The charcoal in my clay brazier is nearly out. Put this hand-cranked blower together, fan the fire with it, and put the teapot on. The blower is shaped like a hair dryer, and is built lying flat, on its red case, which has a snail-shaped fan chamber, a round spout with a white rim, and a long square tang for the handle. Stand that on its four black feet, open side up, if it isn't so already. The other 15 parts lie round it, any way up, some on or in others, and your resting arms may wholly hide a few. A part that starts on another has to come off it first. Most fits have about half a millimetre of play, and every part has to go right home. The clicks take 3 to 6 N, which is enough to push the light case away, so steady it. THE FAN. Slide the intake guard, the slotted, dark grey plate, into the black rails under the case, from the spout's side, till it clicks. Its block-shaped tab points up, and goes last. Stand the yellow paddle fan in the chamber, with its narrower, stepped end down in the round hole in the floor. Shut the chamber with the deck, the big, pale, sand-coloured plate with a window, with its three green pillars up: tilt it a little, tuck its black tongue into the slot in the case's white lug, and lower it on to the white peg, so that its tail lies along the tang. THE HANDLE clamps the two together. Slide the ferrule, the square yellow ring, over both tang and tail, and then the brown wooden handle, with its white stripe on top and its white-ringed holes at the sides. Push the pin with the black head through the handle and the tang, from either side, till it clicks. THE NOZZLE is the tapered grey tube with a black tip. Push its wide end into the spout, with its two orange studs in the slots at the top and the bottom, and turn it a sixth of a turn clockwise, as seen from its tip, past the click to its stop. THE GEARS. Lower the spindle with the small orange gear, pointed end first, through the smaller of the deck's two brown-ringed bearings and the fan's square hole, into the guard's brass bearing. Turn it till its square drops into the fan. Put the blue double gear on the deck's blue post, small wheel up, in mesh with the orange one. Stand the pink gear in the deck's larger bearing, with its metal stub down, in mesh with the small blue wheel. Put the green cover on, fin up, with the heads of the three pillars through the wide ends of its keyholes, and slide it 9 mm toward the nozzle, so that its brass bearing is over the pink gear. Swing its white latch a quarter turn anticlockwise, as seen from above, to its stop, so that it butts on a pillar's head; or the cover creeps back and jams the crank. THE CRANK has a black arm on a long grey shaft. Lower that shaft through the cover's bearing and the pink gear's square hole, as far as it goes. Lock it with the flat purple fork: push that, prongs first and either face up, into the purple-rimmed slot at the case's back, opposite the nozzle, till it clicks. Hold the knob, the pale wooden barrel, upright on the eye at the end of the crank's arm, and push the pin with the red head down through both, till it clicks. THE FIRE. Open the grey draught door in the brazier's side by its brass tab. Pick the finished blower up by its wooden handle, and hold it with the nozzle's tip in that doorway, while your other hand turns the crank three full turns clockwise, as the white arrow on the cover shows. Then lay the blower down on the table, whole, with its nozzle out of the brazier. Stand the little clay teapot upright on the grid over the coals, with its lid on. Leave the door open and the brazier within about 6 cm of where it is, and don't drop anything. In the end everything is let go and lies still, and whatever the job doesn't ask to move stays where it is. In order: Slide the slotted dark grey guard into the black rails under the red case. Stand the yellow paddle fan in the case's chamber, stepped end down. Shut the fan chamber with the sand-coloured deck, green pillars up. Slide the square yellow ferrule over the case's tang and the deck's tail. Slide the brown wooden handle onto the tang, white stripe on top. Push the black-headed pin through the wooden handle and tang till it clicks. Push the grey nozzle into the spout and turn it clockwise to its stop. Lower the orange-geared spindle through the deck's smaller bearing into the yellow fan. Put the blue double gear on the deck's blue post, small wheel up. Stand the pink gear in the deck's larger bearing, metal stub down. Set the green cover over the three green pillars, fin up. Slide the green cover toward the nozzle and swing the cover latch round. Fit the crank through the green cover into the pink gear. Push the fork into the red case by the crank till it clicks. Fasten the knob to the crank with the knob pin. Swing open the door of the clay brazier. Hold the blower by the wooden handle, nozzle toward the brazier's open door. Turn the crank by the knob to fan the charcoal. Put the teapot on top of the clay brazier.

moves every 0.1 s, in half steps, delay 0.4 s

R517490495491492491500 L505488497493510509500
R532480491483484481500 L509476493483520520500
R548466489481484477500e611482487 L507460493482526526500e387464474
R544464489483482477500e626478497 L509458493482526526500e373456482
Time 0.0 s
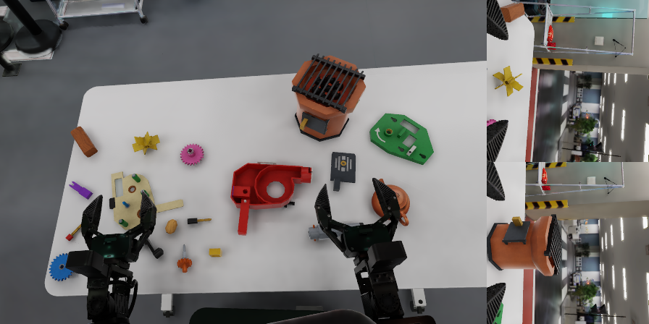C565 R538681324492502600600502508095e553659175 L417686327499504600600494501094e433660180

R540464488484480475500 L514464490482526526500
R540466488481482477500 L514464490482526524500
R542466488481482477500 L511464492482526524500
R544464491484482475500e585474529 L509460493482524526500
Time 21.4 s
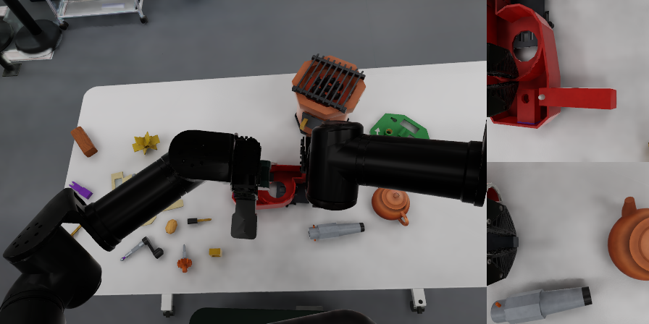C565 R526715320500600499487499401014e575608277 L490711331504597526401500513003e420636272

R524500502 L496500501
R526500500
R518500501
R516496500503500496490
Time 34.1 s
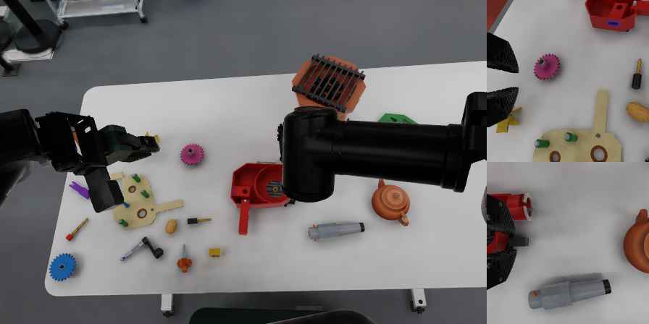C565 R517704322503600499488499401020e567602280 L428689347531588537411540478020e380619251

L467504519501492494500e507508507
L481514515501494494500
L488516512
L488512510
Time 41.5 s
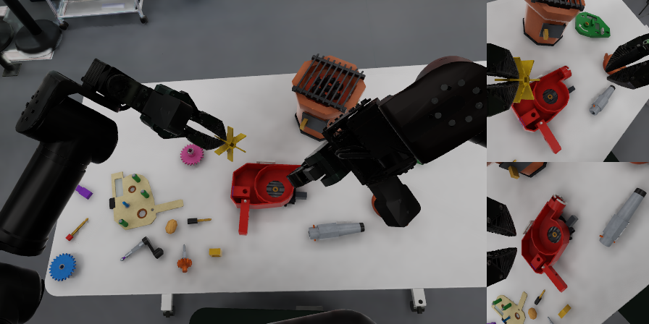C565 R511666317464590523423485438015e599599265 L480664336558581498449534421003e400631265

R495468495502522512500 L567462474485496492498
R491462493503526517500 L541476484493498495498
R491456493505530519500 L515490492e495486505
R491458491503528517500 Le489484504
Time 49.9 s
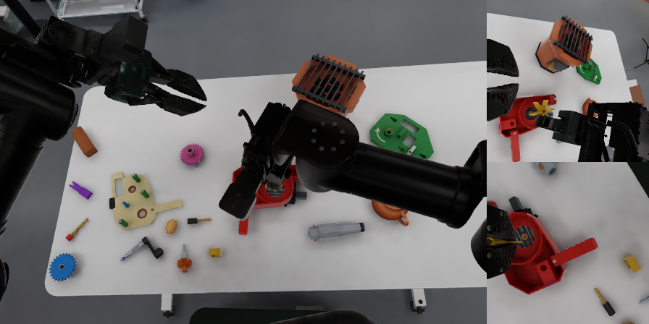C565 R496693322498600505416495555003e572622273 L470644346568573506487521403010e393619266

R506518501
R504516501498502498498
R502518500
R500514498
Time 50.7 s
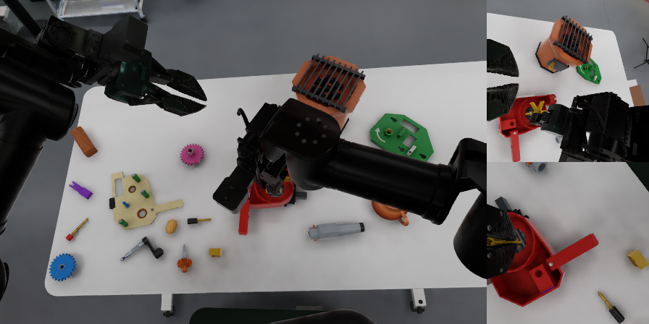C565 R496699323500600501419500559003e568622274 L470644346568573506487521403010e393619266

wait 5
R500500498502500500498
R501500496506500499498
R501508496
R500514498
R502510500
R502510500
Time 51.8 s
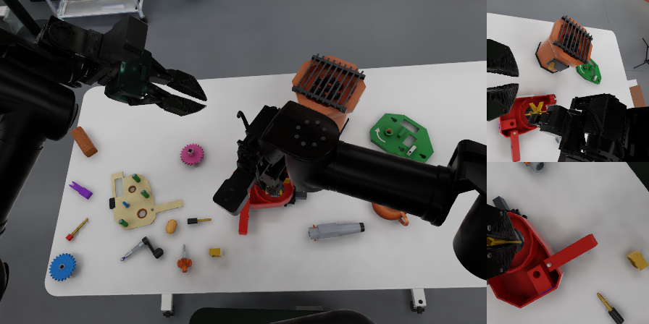C565 R496700322500600502419499559003e568622274 L470644346568573506487521403010e393619266

R500512500
R500512500
R498510500e497494504
R498512500e497494504
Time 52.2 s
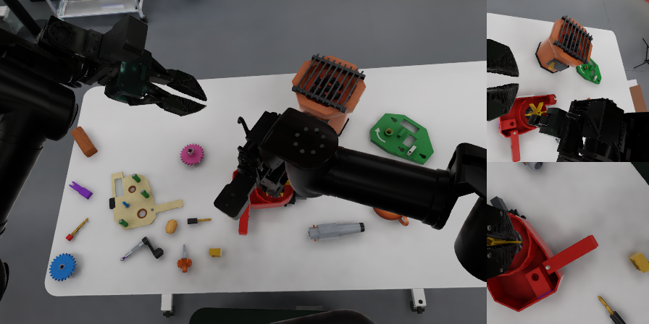C565 R497702322500600503419499559003e568623274 L470644346568573506487521403010e393619266

R502508502
R500508502
R498510502
R498510500
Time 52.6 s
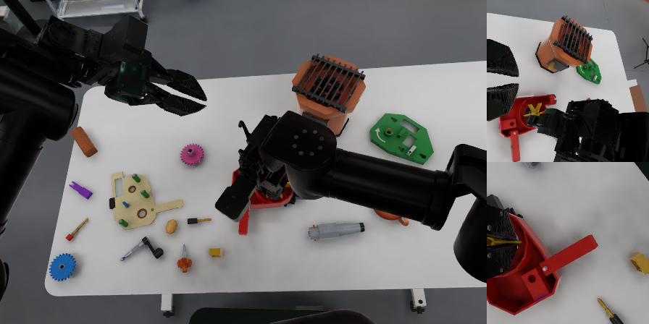C565 R497705321500600503419499559003e568623274 L470644346568573506487521403010e393619266

R500512498
R500512500
R500510500
R498510500
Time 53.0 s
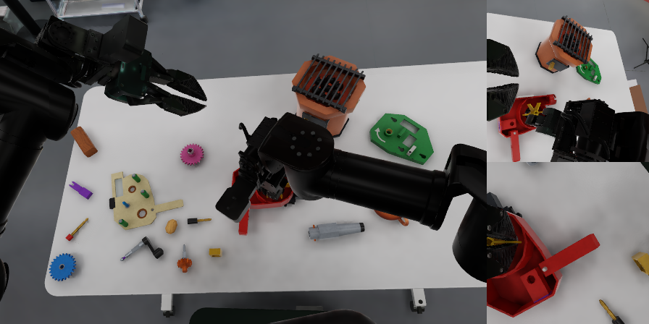C565 R497707322500600503419499559003e567623274 L470644346568573506487521403010e393619266

R498512500
R500510498
R500504500
hold
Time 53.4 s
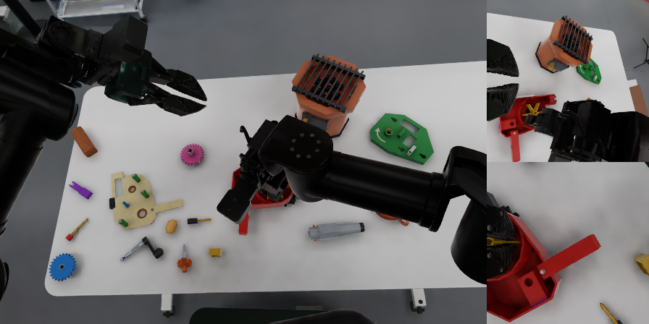C565 R497709322500600503419499559003e567624274 L470644346568573506487521403010e393619266

hold
hold
R500500500500500500514
R500498500500500500508
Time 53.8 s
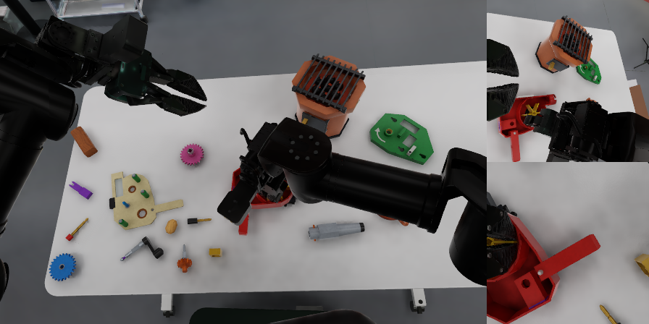C565 R497710322501600503419499559003e566625273 L470644346568573506487521403010e393619266

R500484500500500500506
R498470500
R500448502
R501432504
R501452506
R499480506
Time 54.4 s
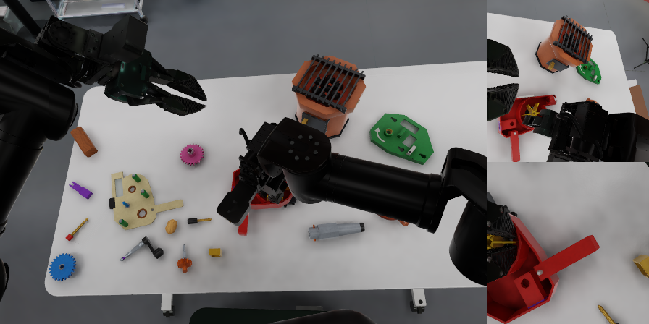C565 R496708321501600502419499558009e567624274 L470644346568573506487521403010e393619266

hold
hold
hold
hold
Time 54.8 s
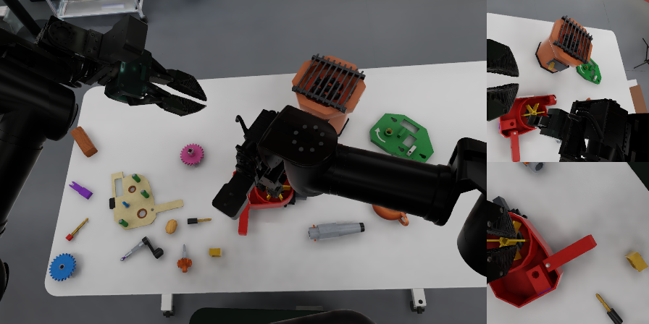C565 R496700321500600503419499558009e568621275 L470644346568573506487521403010e393619266

L479522493499494508520
L458542485495490517520
L464540486496492516516
L466540485496494516507
L454550483495492519500
L446556480493490521500
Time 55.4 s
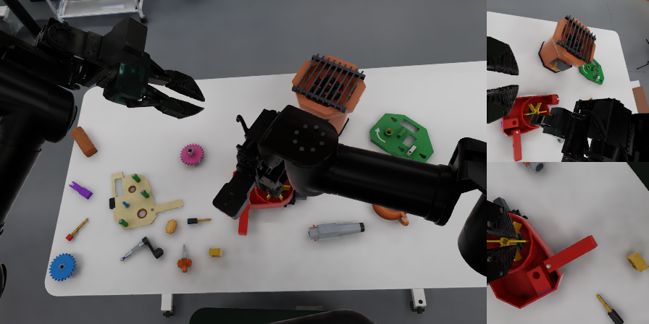C565 R496700321501600503419499559009e568621275 L466647345564577508490519402024e391619265

L468538483496494514500
L468538483496494514500
L456548483495490517500
L448556480493488521500
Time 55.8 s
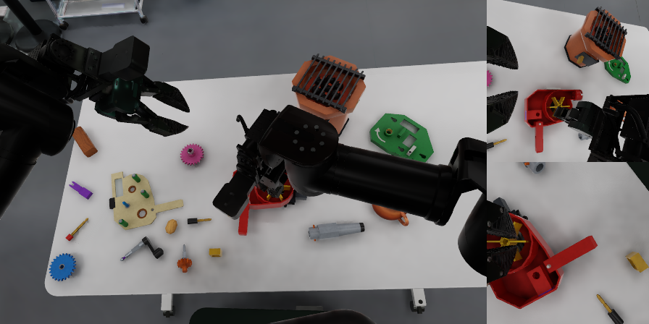C565 R496700321501600503419499559009e568621275 L458656342554584508494514401030e388618262

L468536485496494514500
L468536485496494514500
L454546483493490519500
L449558478492490523500
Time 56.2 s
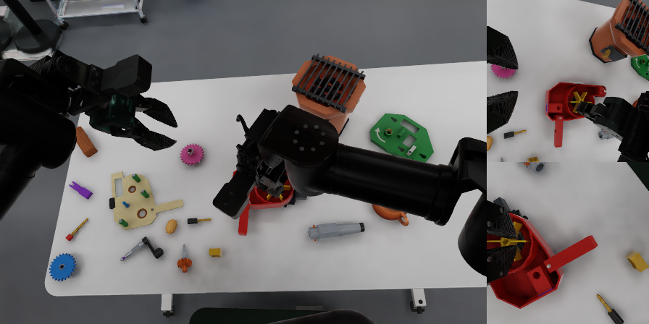C565 R496700322501600503419499559009e568621275 L450664339544590509499510401030e385618259

L470536483496496514500
L468534485496494514500
L454546483493490517500
L449556476493490521500
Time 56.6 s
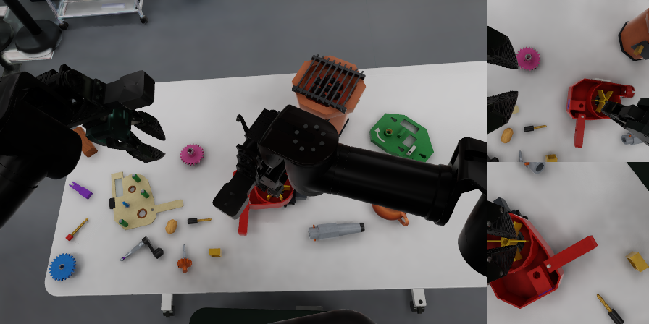C565 R496700322501600503419499559009e568621275 L441672337532594508504507400030e384617258

L466536483496494514500
L468538483494494513500
L456546483493492517500
L454552481493490519500
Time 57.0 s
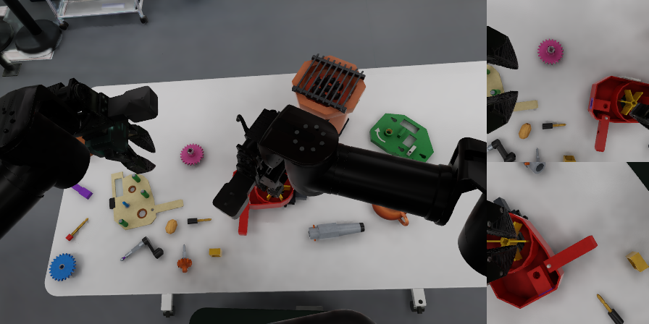C565 R496700322501600503419499559009e568621275 L433680334521598506510504401030e383618257

L468536485494492513500
L479534489496496510500
L483534493499498508500
L487534494497498508500
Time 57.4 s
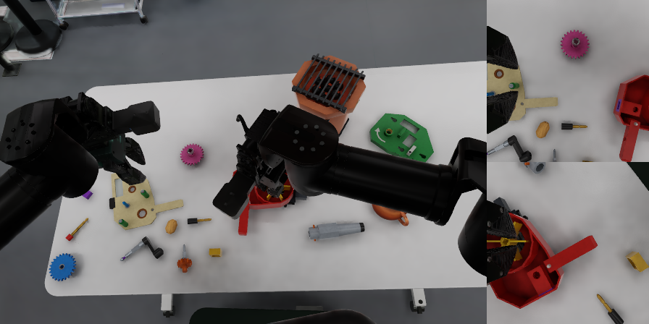C565 R496700322501600503419499559009e568621275 L425688331510599504515502401030e383618256

L491528495497496506500
L493522495
L492518497499498504500
L492518497
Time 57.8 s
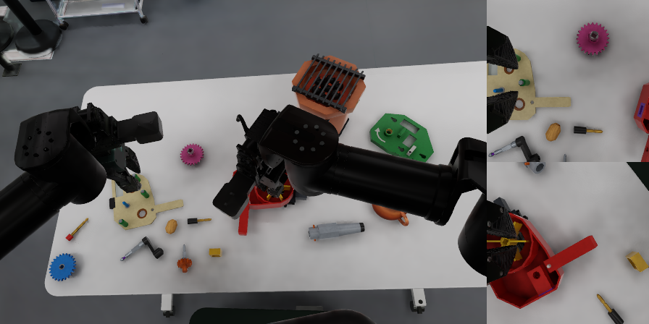C565 R496700322501600503419499559009e568621275 L422694329504600502518501402030e384620256

L494518497499500504500
L492518497499500504500
L494516497
L494510497
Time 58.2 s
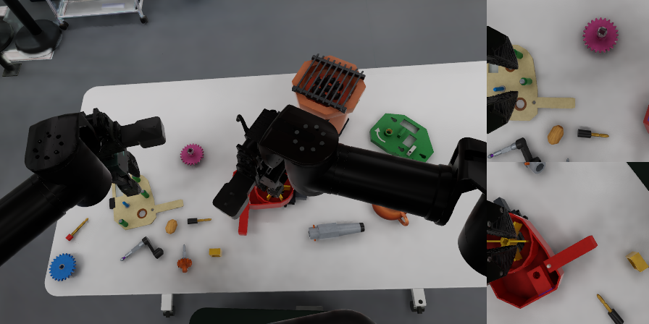C565 R496700322501600503419499559009e568621275 L421697329503600501519500402030e384621256

L498504500
hold
hold
L498524500500500502500
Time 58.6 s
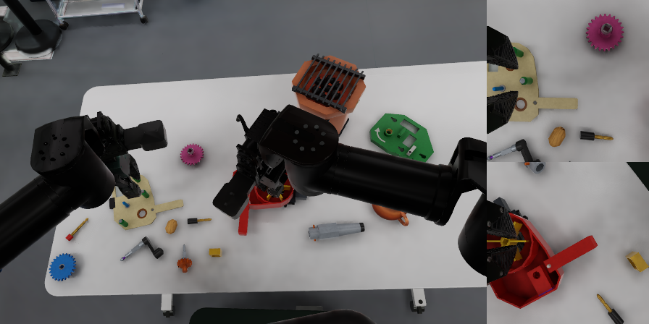C565 R496700322501600503419499559009e568621275 L420700329501600500520500402030e385622257

L496542497
L497544493497500504500
L499536494
L500528498
L498526498
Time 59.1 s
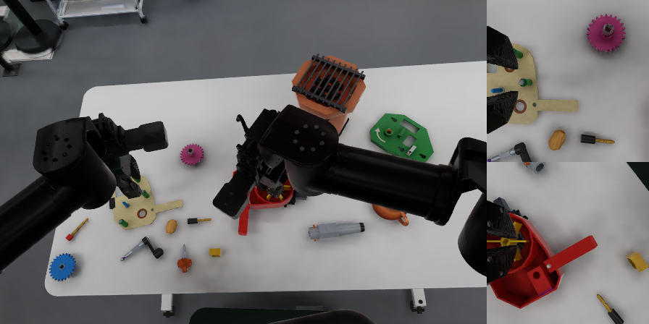C565 R496700322501600503419499559009e568621275 L420703329500600501520501402030e386623257

L498522498
L502518498
L502512498
L502512498
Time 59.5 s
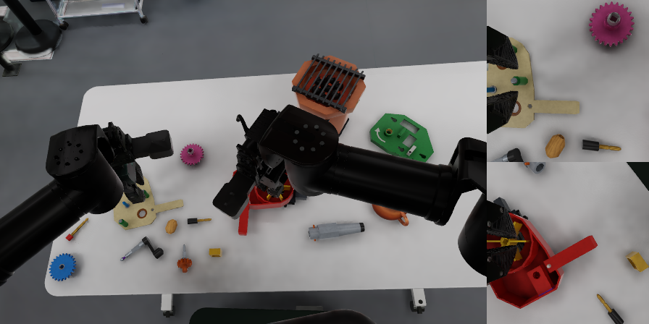C565 R496700322501600503419499559009e568621275 L419709329499600500520501402030e387625257

L500514498
L500516498
L500510498
L500504498
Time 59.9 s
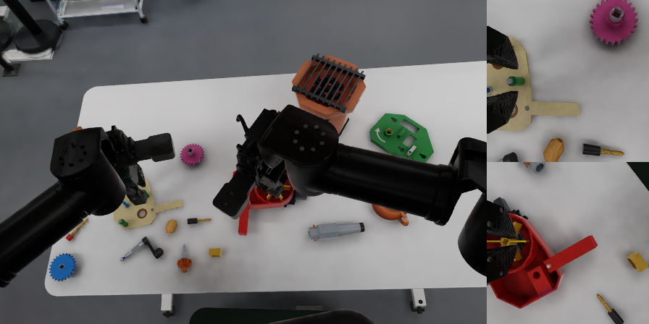C565 R496700322501600503419499559009e568621275 L419712329499600500520501402030e388626257

L502502498500500498469
L502502498500500498470
L500500500500500500478
L500500500500500500488
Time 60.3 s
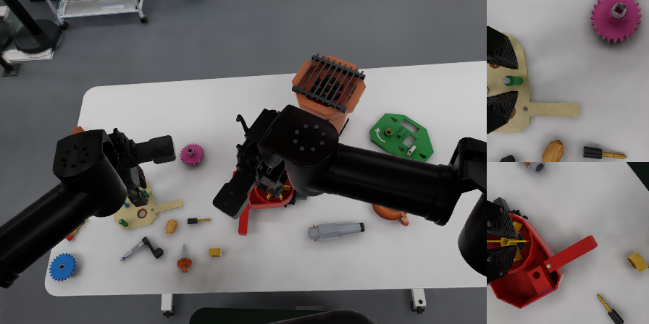C565 R496700322501600503419499559009e568621275 L419714328499600500520500402030e388627257

L500500500500500500488
L500500500500500500488
hold
hold
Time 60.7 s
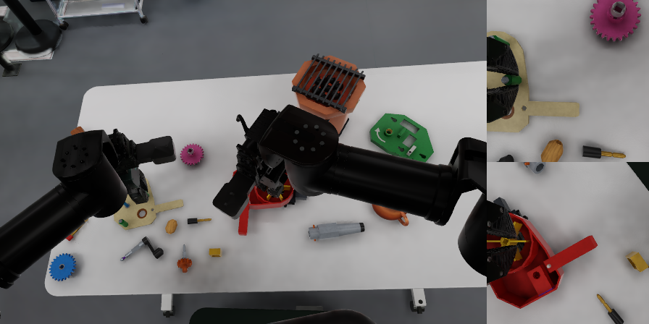C565 R496700322501600503419499559009e570620275 L420714328499600500520500402013e388627256

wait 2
R506474499
R514450498
R538460502
R561486499
R567504496
R564506494
R566508494
R563510496
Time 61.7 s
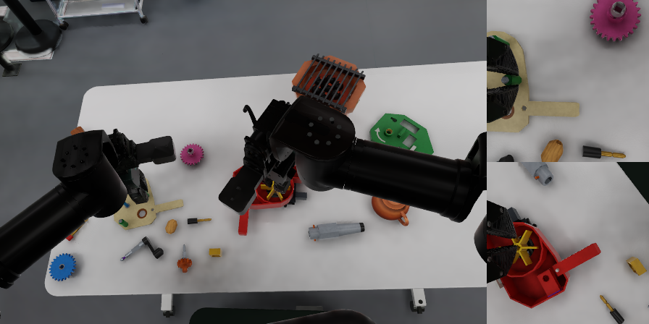C565 R504693321501600503419499559009e576618273 L420714328499600500520500402013e388627256

R564510494
R564510494e548486475
R561508495e542486476
R537506496
